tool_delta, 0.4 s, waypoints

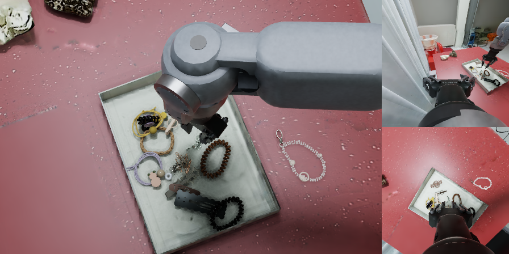R 10 971 301, 0 100 0, 81 0 -59, 25. L -315 807 113, 0 59 81, 100 2 -1, 102. Camera 1021, 0 95 31, 100 0 0

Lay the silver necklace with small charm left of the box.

R500500538500500502501
